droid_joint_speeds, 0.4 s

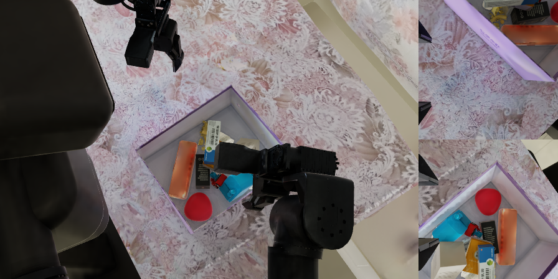R joints -40 -42 60 -114 17 0 97, 317 -99 193, -28 13 -95, 48 87 -2, 65. L joints 15 71 -13 -139 -23 14 -83, 247 258 181, -10 -14 -98, -82 57 0, 70. Camera 173 -221 955, 13 31 -94, 92 -39 0

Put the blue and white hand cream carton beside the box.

[-0.38, 0.36, 0.51, 0.30, 0.15, -0.82, 0.00, 0.49, -0.04, 0.05, -0.05, -0.01, 0.03, 0.02, 0.04, 0.34]
